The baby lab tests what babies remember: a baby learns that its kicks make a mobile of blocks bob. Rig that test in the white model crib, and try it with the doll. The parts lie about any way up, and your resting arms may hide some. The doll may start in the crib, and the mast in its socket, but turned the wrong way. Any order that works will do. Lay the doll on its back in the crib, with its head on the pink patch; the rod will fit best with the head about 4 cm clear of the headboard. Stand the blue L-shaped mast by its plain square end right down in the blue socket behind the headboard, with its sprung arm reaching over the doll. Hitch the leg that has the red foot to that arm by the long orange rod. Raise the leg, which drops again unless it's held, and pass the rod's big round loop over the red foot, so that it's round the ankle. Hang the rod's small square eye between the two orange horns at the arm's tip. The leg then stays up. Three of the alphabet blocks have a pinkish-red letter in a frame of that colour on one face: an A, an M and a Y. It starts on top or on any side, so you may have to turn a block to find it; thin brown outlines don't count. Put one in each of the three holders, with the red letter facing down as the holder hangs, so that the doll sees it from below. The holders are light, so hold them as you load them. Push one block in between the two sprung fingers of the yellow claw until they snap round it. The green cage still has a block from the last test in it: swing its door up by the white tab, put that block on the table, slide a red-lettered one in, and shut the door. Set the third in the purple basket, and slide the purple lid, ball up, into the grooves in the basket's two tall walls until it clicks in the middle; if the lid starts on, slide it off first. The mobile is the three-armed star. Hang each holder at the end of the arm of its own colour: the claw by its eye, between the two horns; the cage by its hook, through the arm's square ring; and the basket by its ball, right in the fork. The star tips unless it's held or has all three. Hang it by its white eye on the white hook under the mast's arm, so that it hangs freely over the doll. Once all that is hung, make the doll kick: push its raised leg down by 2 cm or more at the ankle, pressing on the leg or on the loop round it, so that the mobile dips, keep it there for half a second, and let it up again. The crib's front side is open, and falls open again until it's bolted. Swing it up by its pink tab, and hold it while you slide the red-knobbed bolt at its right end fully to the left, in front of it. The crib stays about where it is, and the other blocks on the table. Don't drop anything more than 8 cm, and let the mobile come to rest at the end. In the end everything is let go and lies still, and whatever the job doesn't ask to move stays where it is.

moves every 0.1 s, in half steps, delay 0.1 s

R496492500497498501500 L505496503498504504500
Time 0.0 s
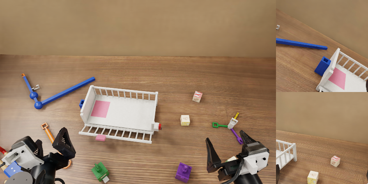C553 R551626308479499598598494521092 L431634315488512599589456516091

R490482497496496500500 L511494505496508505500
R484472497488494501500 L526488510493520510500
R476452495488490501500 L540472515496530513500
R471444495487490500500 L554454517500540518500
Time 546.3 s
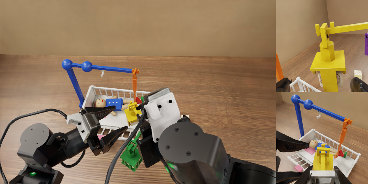C553 R497594306455536582588499548022 L484614316586498550550516415059

L497502496
hold
hold
hold
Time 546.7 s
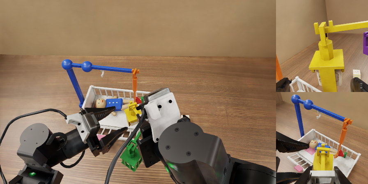C553 R497594306455536582588499548022 L484614316587498550549515414059

hold
hold
hold
hold
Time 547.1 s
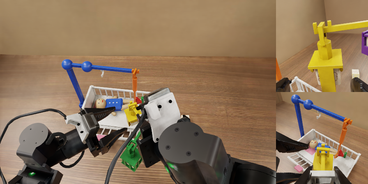C553 R497594306455536582588499548022 L484614316587498549549515414059

hold
R499528502497504496490 L487496498503496499500
R497554505495508493490 L477494498505492498500
R487574518493516492490 L457494497505488498500
R476596531492524489490 L445496500503484499500
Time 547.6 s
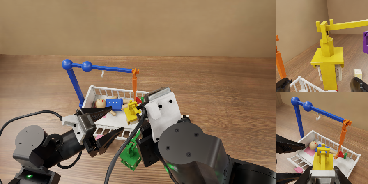C553 R497595307457535583589500546022 L480614316585496553553517417059

R468598542492528489490 L430500502500480500500
R472590549493530492490 L426500502500478500500
R488566534495524493490 L452502499500488500500
R487556536496522494490 L452504499499488502500
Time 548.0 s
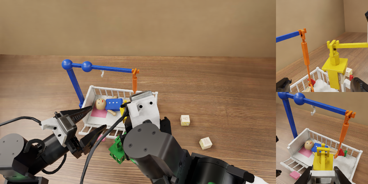C553 R491606314468538587594499535022 L467613317576496565564518425059

R480544541499522497490 L441510502496486500500
R480538537499518497490 L451508501497488501500
R475532541498518499490 L452508499497490501500
R469524550501520503490 L445508500496486500500
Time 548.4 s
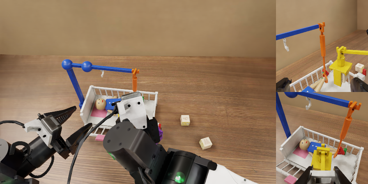C553 R485610319475539589596499528022 L456614318568497573573515433059

R460524559503522504490 L436508500498484499500
R465534563500522500490 L441506498498486499500
R467534564500522500490 L448504497498490499500
R466528566502522501490 L454500498500490500500
